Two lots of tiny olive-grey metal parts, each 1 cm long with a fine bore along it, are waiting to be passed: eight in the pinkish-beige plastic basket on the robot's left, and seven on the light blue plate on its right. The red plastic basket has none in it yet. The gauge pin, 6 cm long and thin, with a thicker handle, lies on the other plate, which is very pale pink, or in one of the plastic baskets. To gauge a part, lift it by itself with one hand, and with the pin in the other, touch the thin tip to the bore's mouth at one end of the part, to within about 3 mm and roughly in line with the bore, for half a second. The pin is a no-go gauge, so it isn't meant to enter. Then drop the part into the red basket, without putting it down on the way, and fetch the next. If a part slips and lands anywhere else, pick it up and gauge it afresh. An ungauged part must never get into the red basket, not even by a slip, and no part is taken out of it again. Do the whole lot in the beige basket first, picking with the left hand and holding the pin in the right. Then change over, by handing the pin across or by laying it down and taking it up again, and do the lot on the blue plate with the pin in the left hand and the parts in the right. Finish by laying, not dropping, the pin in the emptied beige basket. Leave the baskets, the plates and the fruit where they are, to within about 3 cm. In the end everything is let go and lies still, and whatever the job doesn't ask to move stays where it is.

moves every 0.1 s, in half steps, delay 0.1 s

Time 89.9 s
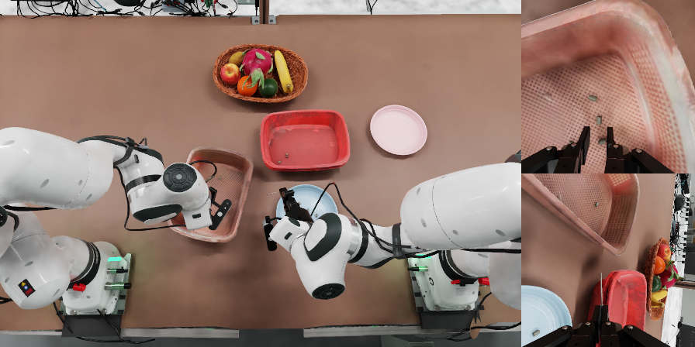C570 R512731319477558578484418555004e602602275 L452758308500600501447500415022e391598280

L502530501
L504530502
L505528503
L509526504
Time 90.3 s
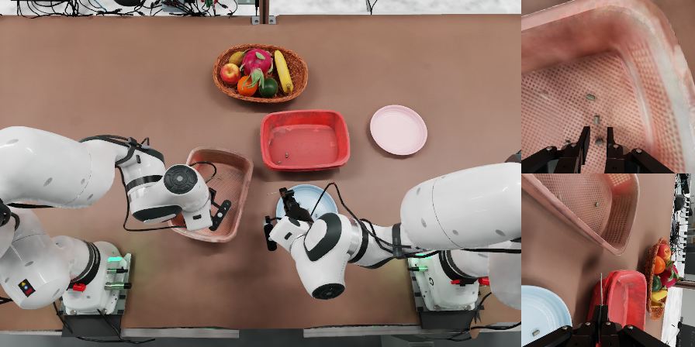C570 R512731319477558578484418555004e602602275 L451759308499600501448500415022e392598280

L510524503
L510522503
L512522503
L512520503
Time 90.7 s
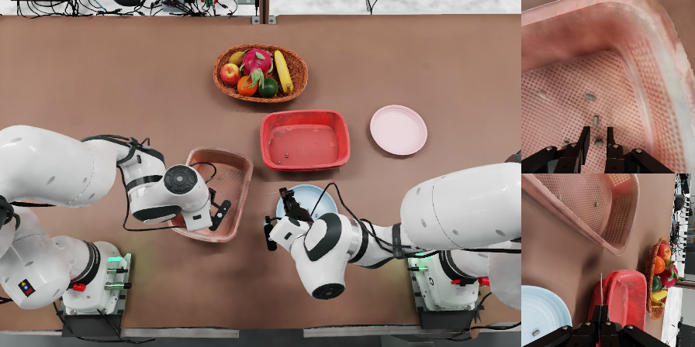C570 R512731319477558578484418555004e602602275 L451760308499600501448500415022e392599281

L510520503
L511514501
L509508500
L506502501
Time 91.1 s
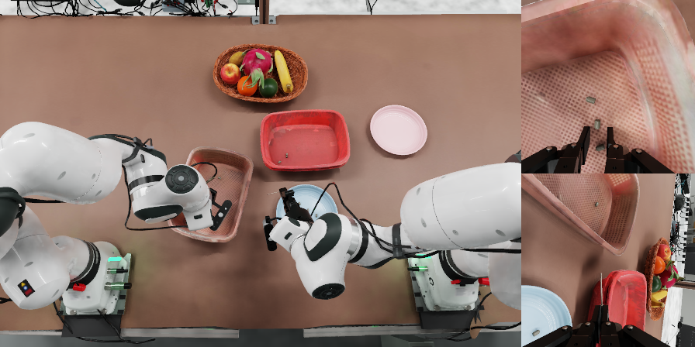C570 R512731319477558578484418555004e602602275 L451762308499600500448499415022e395600283

L502496501
L502496501
L502496501
L502496501501500498478
L502496501501500498478
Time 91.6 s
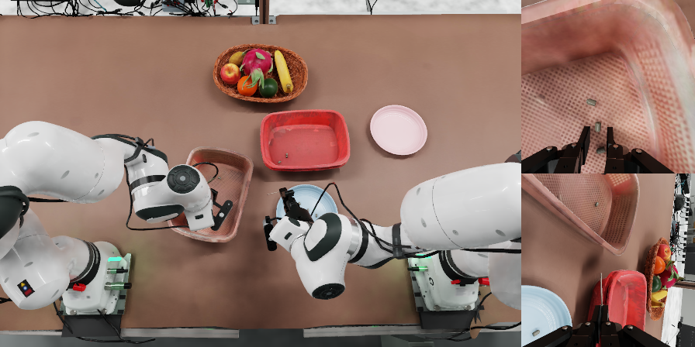C570 R512731319477558578484418555004e602602275 L452763308499600500448499415022e395600284

L502496501501500498479
L499498497500502500494
L498498499500502500495
L498498499500500500495
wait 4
L498458499496494498495
L498418499492486498495
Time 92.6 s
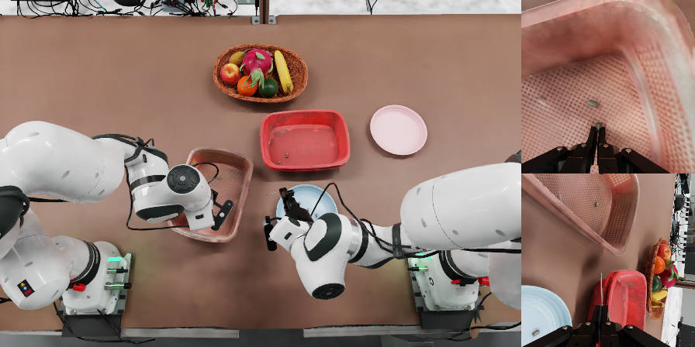C570 R512731319477558578484418555004e602602275 L452763308500600500449499414005e395600283

L500386500486474497495
L497364505483466498495
L510366507481460498495
L522380506478458496495
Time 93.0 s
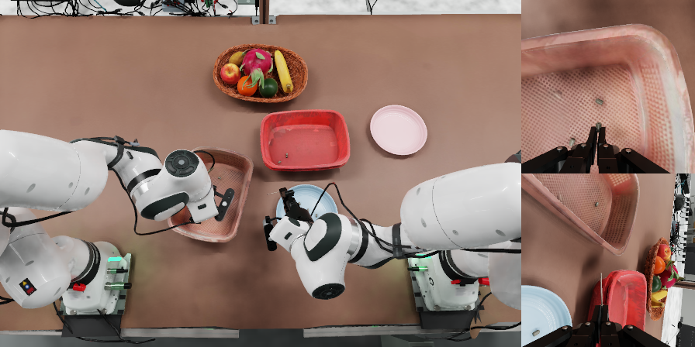C570 R512731319477558578484418555004e602602275 L454751308501600492462493408005e387597276

L544406506475458497495
L561430507473456500495
L578452509472456502495
L589466510470456503495
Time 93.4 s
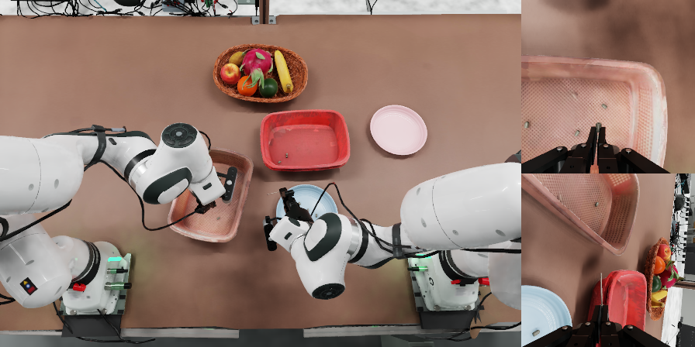C570 R512731319477558578484418555004e602602275 L460737310505599484482485403005e381595271

L597478511469458505495
L600484513466458506495
L603486512465460508495
L600486513468462507495
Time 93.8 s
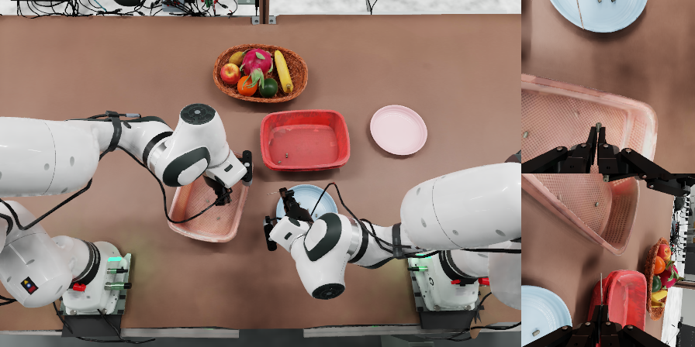C570 R512731319477558578484418555004e602602275 L472732312508596474503474404005e386597276

L578488509473472505495
L568490506478476505495
L559492502479480503495
L555490500480480504495
